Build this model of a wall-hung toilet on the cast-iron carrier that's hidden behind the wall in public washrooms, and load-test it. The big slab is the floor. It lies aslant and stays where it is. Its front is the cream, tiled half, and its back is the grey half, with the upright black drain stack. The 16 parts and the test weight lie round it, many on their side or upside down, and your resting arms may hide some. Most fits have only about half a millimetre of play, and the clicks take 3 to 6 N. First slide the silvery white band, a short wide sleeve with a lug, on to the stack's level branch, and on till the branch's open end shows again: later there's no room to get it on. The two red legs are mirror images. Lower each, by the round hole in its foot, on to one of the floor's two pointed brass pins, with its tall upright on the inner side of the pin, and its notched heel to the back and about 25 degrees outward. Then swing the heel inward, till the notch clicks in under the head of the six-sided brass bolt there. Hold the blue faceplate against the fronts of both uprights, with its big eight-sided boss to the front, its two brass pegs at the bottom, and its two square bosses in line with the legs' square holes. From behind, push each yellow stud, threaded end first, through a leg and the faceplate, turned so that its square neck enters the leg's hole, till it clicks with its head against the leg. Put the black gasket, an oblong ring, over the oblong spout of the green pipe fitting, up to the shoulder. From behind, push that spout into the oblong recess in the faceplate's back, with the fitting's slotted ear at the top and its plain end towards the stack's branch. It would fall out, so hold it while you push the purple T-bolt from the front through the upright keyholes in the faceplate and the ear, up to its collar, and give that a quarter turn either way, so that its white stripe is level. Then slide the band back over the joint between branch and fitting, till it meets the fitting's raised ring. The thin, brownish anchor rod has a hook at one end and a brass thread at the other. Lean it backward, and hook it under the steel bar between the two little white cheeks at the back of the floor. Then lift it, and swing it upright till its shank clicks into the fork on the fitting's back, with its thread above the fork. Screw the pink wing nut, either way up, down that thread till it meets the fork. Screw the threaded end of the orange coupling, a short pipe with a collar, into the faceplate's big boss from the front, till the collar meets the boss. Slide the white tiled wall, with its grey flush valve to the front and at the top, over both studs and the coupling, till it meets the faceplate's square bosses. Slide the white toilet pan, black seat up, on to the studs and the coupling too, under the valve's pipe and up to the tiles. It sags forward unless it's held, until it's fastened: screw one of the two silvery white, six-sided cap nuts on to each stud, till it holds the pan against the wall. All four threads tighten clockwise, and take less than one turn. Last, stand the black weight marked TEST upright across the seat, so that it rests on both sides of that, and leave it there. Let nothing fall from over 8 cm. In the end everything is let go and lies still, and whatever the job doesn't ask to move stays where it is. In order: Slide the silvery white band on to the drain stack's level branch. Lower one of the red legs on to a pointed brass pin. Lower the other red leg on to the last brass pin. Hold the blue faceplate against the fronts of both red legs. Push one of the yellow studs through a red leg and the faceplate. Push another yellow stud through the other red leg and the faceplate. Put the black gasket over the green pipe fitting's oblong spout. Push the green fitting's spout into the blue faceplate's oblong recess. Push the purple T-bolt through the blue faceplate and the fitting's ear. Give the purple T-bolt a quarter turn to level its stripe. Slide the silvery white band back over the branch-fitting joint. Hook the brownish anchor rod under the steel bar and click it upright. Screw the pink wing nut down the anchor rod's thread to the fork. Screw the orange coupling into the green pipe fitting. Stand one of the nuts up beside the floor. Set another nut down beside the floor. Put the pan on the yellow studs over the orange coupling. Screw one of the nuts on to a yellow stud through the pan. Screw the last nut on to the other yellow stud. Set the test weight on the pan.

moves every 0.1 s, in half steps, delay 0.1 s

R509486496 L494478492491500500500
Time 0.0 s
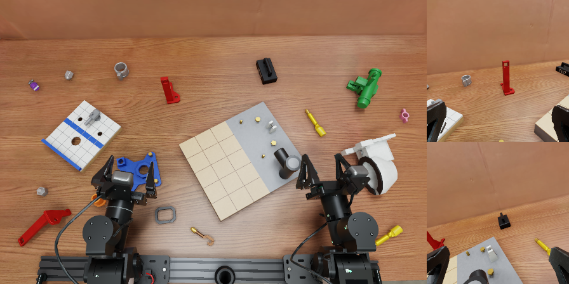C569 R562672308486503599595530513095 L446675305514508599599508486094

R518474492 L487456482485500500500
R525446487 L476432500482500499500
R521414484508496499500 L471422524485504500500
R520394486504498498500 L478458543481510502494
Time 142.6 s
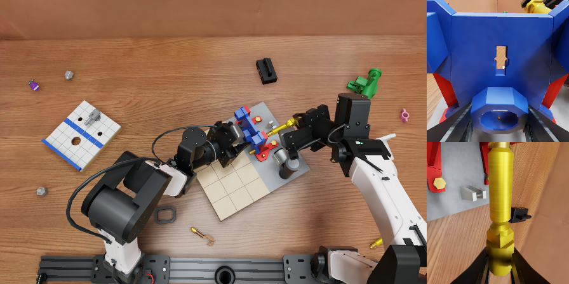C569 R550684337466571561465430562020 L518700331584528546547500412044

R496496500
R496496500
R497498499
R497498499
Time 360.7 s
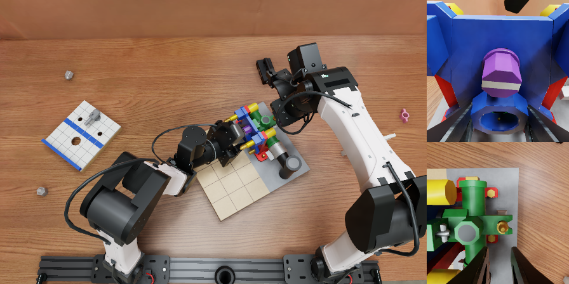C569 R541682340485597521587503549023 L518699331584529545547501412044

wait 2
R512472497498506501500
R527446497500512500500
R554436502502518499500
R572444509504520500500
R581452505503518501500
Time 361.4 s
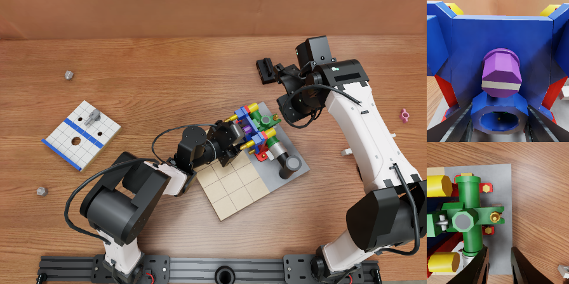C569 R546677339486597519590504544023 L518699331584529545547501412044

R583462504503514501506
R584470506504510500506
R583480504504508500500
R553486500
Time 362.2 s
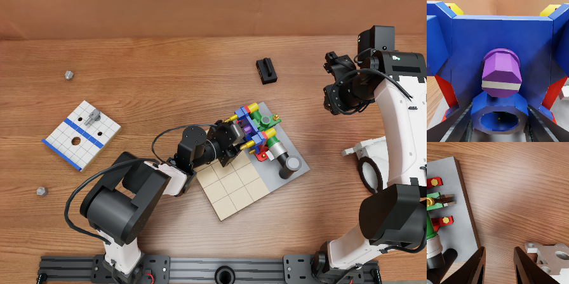C569 R573672342492597523596501529028 L518699331584529545547501412044

R550500504500500504506
R555502506502500504506
R576504507502502504500
R550502504
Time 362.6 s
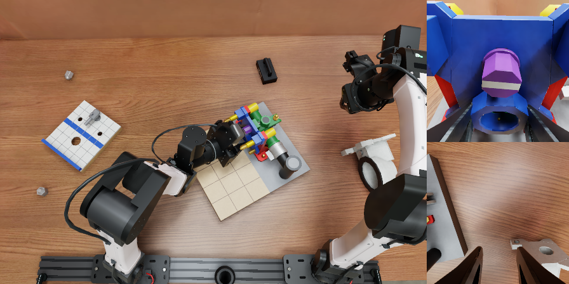C569 R584673343493597522597501524034 L518699331584529545547501412044

R549504506502498504500
R554504508502500504500
R574510508502502504500
R550508504
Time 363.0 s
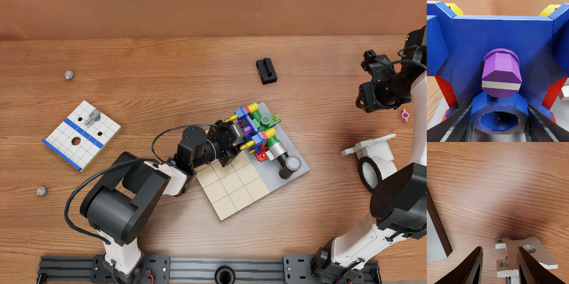C569 R596675344494597523598501521034 L518699331584529545547501412044

R548508505502500504507
R552506509503500503507
R572512509502504504500
R551510506
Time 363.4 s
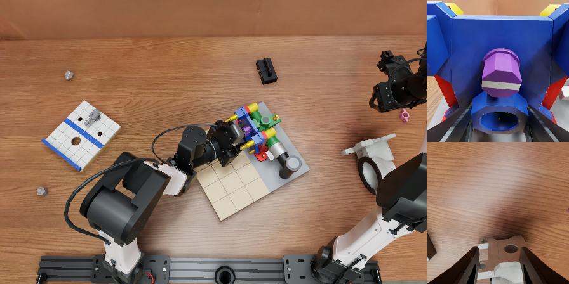C569 R606677345495597523598501518040 L518699331584529545547501412044

R549514506502500504500
R552514509502500504500
R571518512503504503500
R549514506
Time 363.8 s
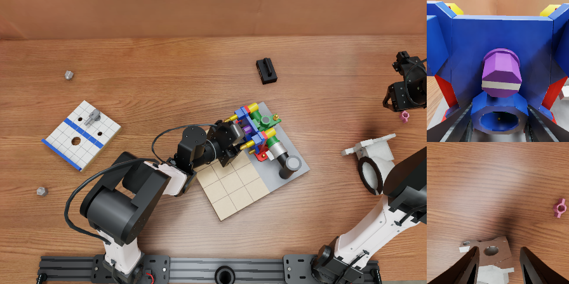C569 R617680347496597523599501514040 L518699331584529545547501412044

R546518505502502504505
R553516511503502503505
R569524513502504504500
R548522505
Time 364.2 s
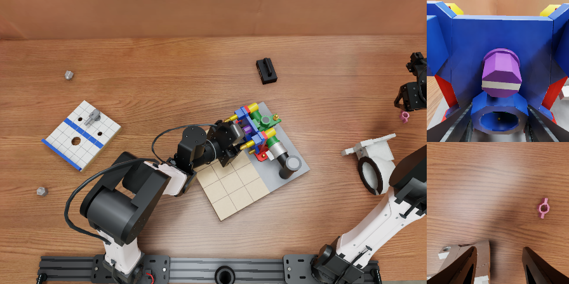C569 R628684349497597524599500511044 L518699331584529545547501412044

R545526506499504503500
R549526511501504502500
R566532514503506501500
R550530504499506503500
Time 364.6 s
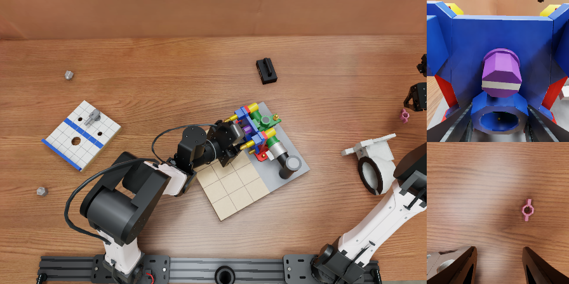C569 R637689351498597524600500507044 L518699331584529545547501412044

R541536503499506503500
R533532509501506502500
R536534512501506502500
R535536508501508502500
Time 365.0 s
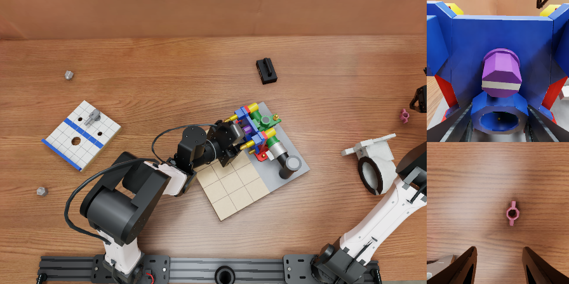C569 R644695352499597523600500503044 L518699331584529545547501412044

R525528502499508503500
R514522502501508502500
R511516506500508500500
R506518504500508500500
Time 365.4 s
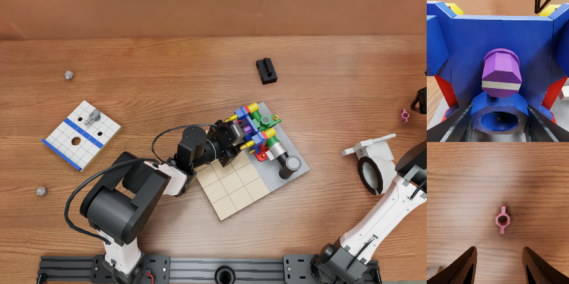C569 R648699354500597524600500501044 L518699331584529545547501412044

R503526501497506503500
R500528500497506503500
R497532497496506506500
R497532499495506504500
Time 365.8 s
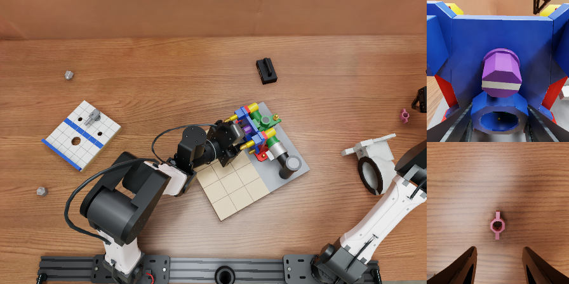C569 R650701355502597525600498499044 L518699331584529545547501412044

R493534494494506507500
R492532493494504507500
R490528492494504507500
R490524492494504507500
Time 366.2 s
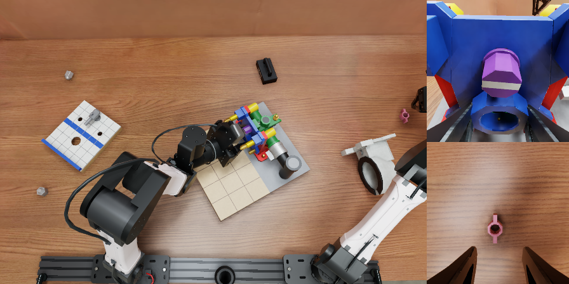C569 R651702356502597526600498498044 L518699331584529545547501412044

R492520493494504507500
R492518493494502505500
R493516494495502504500
R497506499
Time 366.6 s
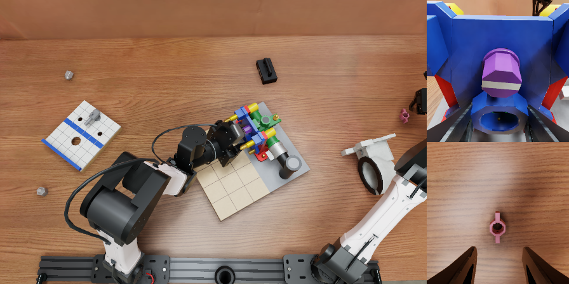C569 R650705355500597524600500497044 L518699331584529545547501412044

hold
hold
hold
hold
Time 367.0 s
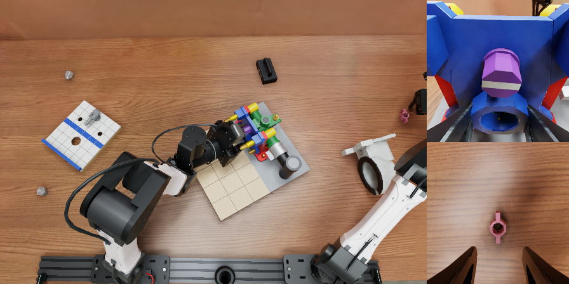C569 R650705355500597523600501496044 L518699331584529545547501412044

R498516496501500502506
R499536494503500501506
R495538498
R495512504506498499500
R499482513512498497500
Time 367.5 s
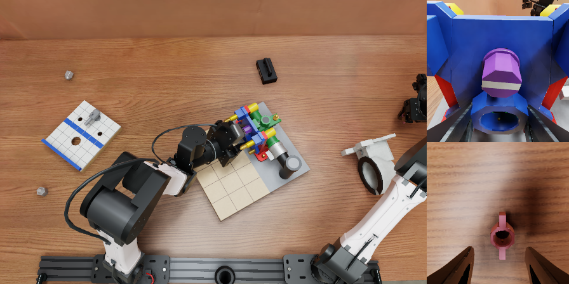C569 R649718353497598520600503496050 L518699331584529545547501412044

R499476518511498495500
R499476518512498497500
R502474519512498497500
R501476517510498498500
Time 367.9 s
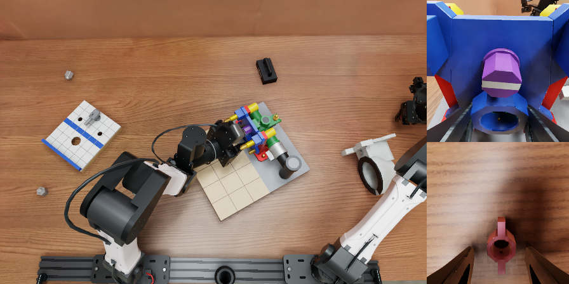C569 R649721354498598521600503496050 L518699331584529545547501412044

R498474514508498499500
R499480513508498499500
R500486515508498499500
R498490516508498499500
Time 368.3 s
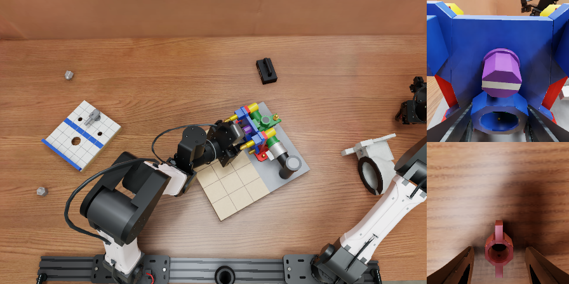C569 R650721355499597522600502496050 L518699331584529545547501412044

R497490512506498499495
R495490509504498500495
R494490507
R494490507
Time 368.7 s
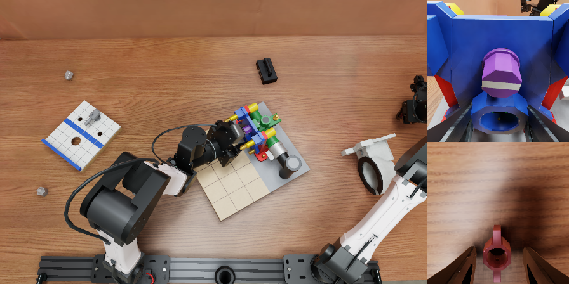C569 R650721355499597524600501496046 L518699331584529545547501412044

R494490507
R494490507
R496490506503500501488
R496490506503500501488
R498490505503500501494
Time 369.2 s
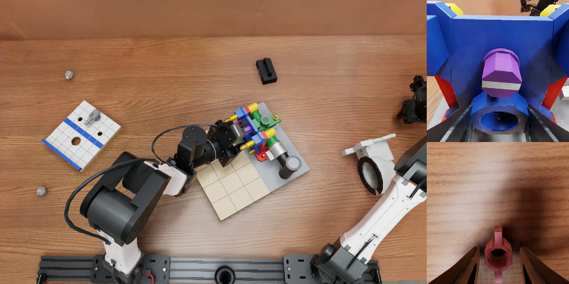C569 R650721356499597524600502497037 L518699331584529545547501412044

R500490504
R499490503
R501490502
R501490502502500499486
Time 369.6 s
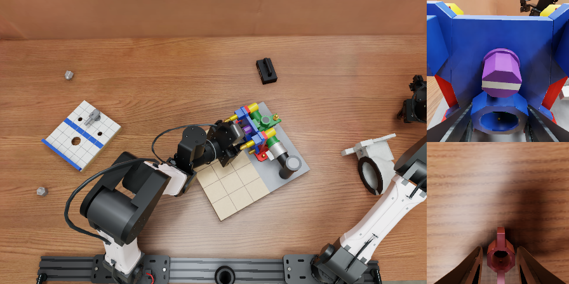C569 R649721356499597524600502497034 L518699331584529545547501412044

R503492501502500499486
R503492501502500499493
R503492501
R503492501
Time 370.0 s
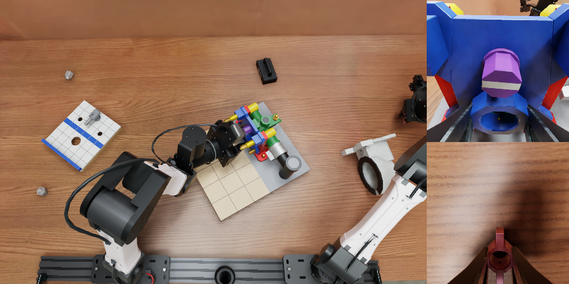C569 R649721356498597525600502497022 L518699331584529545547501412044

R503492501
R503492501501500497478
R503492501501500497478
R502496499499500498479
R502500499500500500479
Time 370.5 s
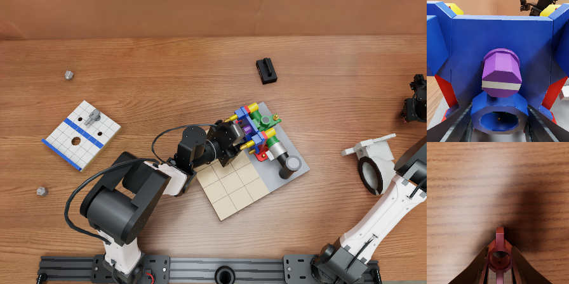C569 R649720356499597525600502497022 L518699331584529545547501412044

R502504499500500500479
R501504497
R499504498
R499504498
hold
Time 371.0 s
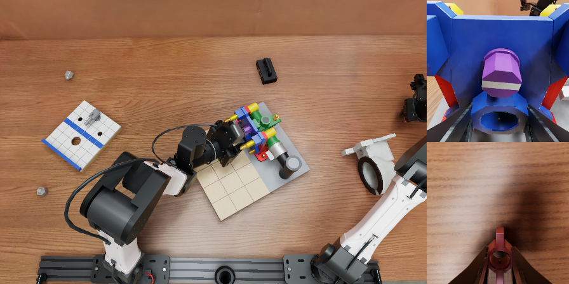C569 R649720356499597525600502497022 L518699331584529545547501412044

hold
hold
hold
hold
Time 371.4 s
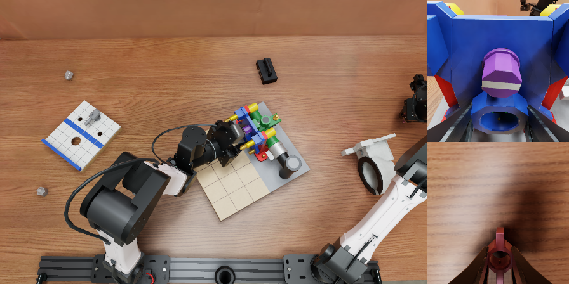C569 R649720356499597525600502497022 L518699331584529545547501412044

R500474500499504498490
R498448501499510498490
R479414498499526498490
R467386504502538495490
R435380503504546494490
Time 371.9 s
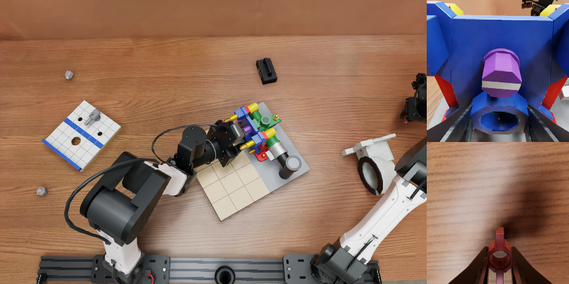C569 R647714355499597523599503491022 L518699331584529545547501412044

R411398492500548500490
R411436488496546502490
R421464485495542502490
R430478481493538503490
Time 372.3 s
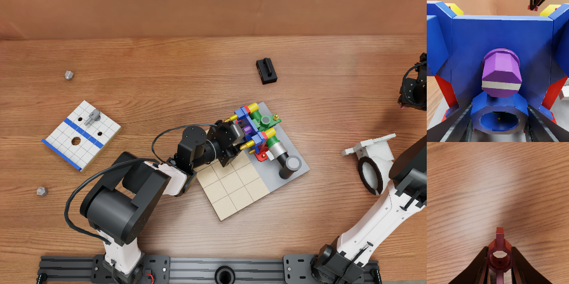C569 R632694355505596527596503473022 L518699331584529545547501412044

R458490484494530501490
R457484487496528500490
R447482485496528500490
R433476484496528500490
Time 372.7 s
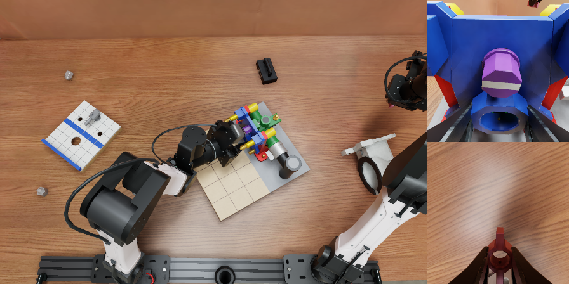C569 R622690353507597525592504460022 L518699331584529545547501412044

R451482489496522500490
R452484487495524498490
R444490484493526499490
R434486480493528499490
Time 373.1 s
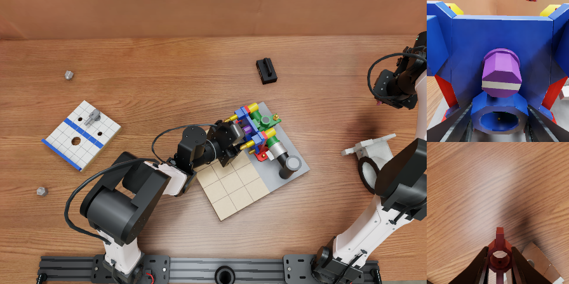C569 R612685352508597524588505452022 L518699331584529545547501412044

R450488487495522498490
R453486488497524497490
R447490485495526498490
R434488481492528497490
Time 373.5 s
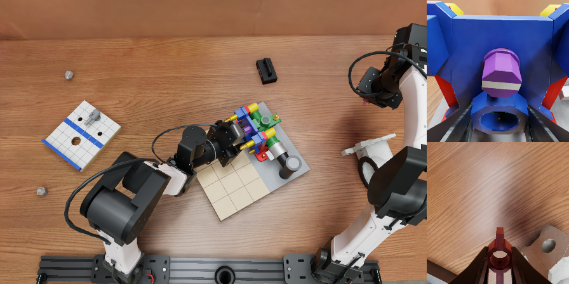C569 R602682351509597524584505446022 L518699331584529545547501412044

R450492487495522498490
R454492490497524497490
R448490486496526495490
R435488483496528495490
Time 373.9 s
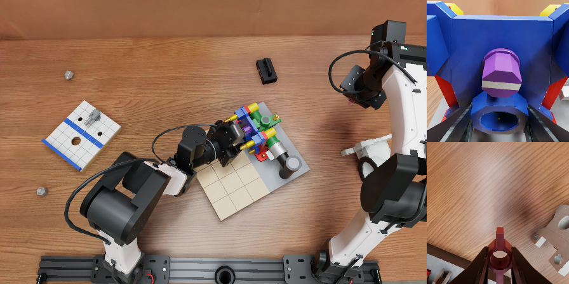C569 R590679348510597521578505438022 L518699331584529545547501412044

R452490491498522495490
R455490492500526496490
R448490493498528495490
R434484490499530494490
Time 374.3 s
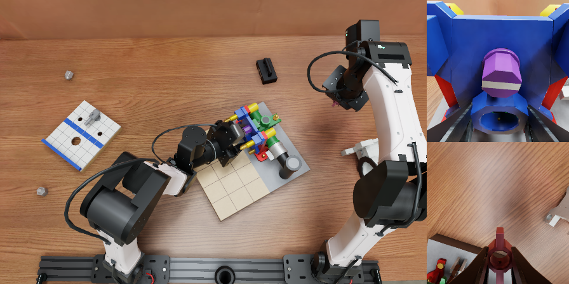C569 R578677346511598517573504432022 L518699331584529545547501412044

R452482502502524495490
R455482507506528493490
R450484505504530494490
R433488502502534495490
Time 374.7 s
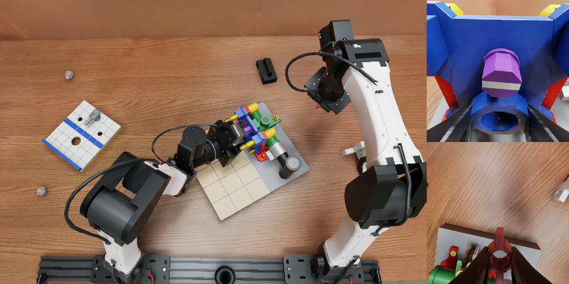C569 R567675343513598515566503425022 L518699331584529545547501412044

R451496509502526495490
R452512511501530493490
R446522507497534493490
R434526506497538493490
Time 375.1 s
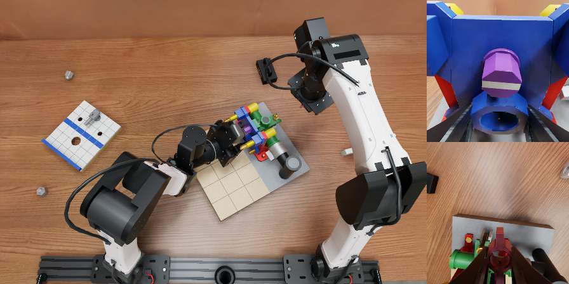C569 R556672341514598515557504418022 L518699331584529545547501412044

R452522511499530494490
R466530511499532494490
R474534510499532492490
R474540512499532492490
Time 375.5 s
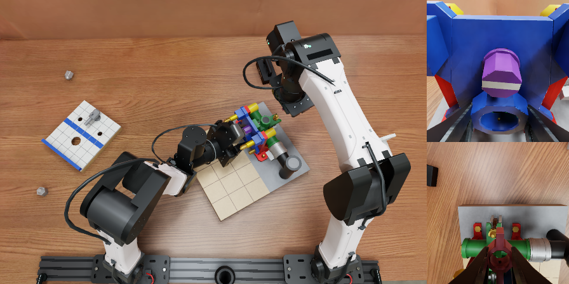C569 R546674340515598513546505411022 L518699331584529545547501412044

R474538510499526492490
R485536511499524492490
R494536511496520491490
R499538512496518491490
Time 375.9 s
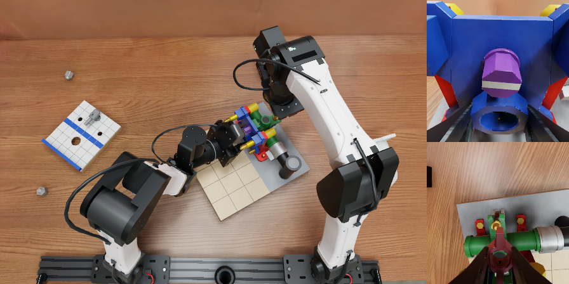C569 R542677339516598511535505407022 L518699331584529545547501412044

R499540513496514491490
R500540509496512491490
R500542509496512491490
R501546506493510490490
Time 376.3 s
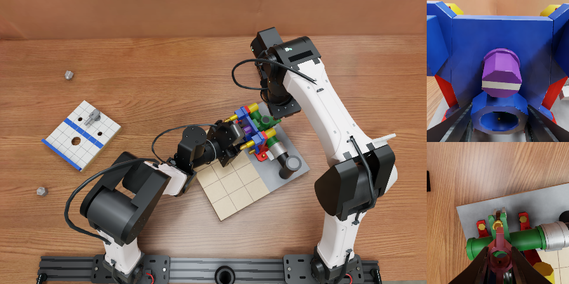C569 R541679339516598511529506404022 L518699331584529545547501412044

R502544504491508491490
R504540505491504489490
R504538505491504491490
R504536505493502490490
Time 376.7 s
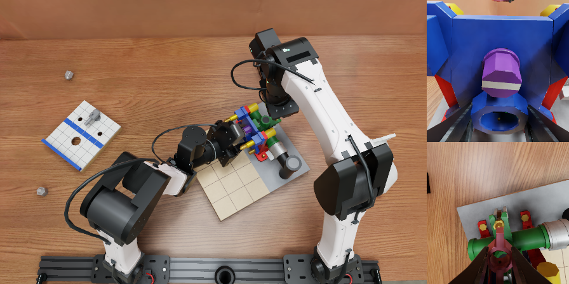C569 R540680340516598510526506404022 L518699331584529545547501412044

R504534505493502490490
R506530504493500490490
R505518502497500493490
R505504502
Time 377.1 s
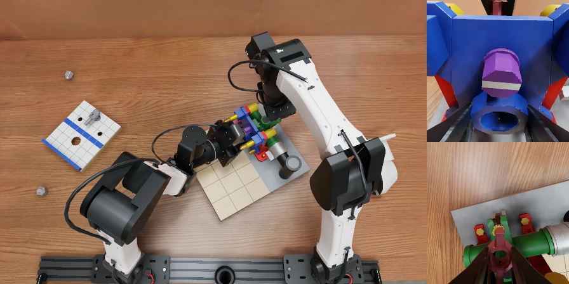C569 R540683340519598507525502403022 L518699331584529545547501412044

hold
hold
hold
hold
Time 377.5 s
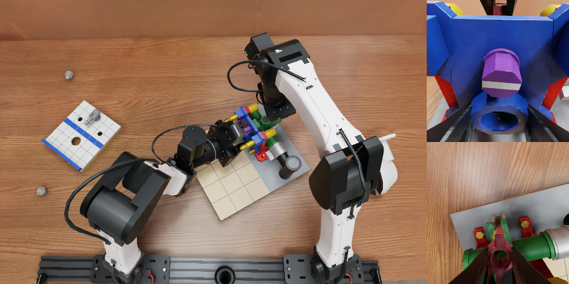C569 R541684340521598507525501403022 L518699331584529545547501412044

hold
R501504502
R502508504501500497490
R503512503
R503516503
R502518499
R502518499
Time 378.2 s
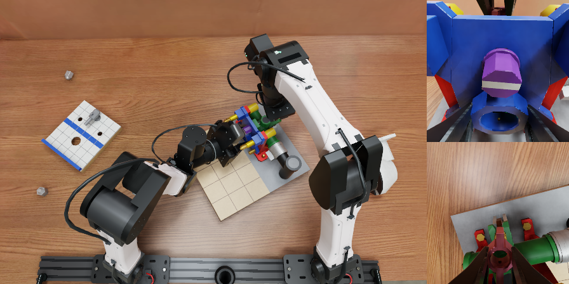C569 R541686341522597508526502403022 L518699331584529545547501412044

R502512499
R502506499
hold
hold
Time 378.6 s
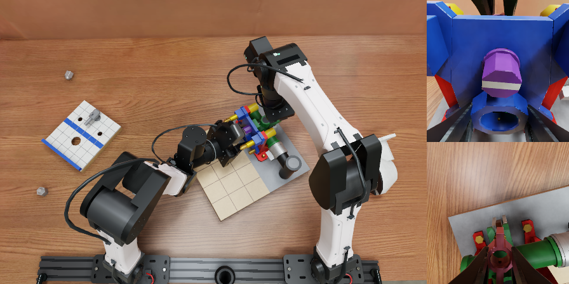C569 R541687341522597507526501403022 L518699331584529545547501412044

hold
hold
hold
hold
hold
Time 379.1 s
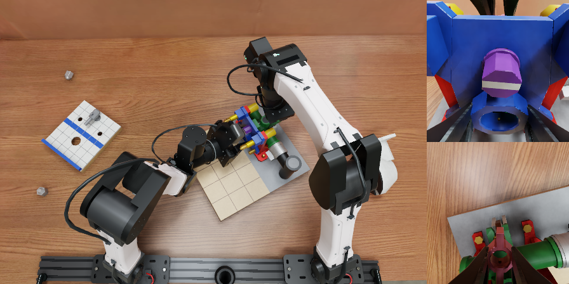C569 R541688341522597507526501403022 L518699331584529545547501412044

hold
R503500501
R503502503500502500490
R503504503
R503508501
R501510502
R502512499
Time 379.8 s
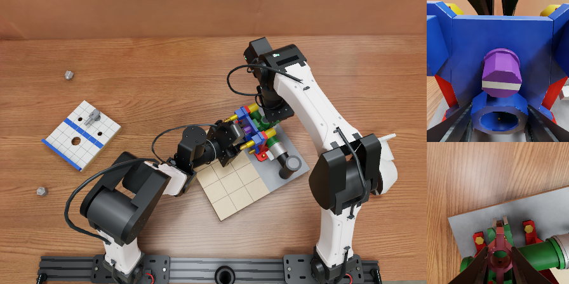C569 R541688341522597507526502403022 L518699331584529545547501412044

R503510501
R502512499
R502510499
R502510499
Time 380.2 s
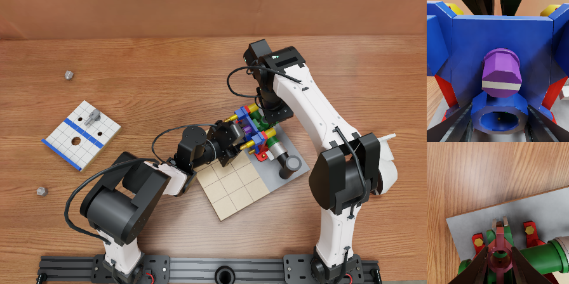C569 R541690341522597507526501403022 L518699331584529545547501412044

R503510501
R503510501
R503510501
R500512500
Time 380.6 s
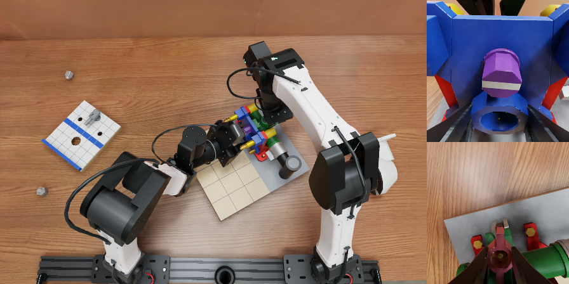C569 R542691341523597507526501403022 L518699331584529545547501412044

R500510500
R499508498
R499506498
R497506499
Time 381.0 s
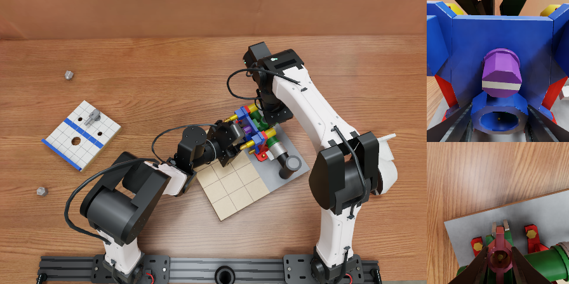C569 R542692341523597508525502403022 L518699331584529545547501412044

R497506497
R497506497
R497506497
R497506497
R497506497
R497506497
R497504497
R497504497
R497504499
R497504499499500503514
R497504499499500503508
R497504497499500503506
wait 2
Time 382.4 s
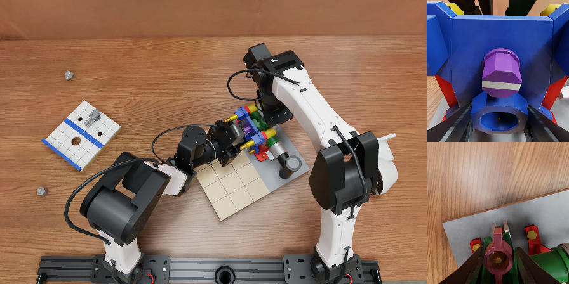C569 R542693341523597508525502403030 L518699331584529545547501412044

hold
hold
R498494501497500512500
R500492500493500523500
R496490500491498533500
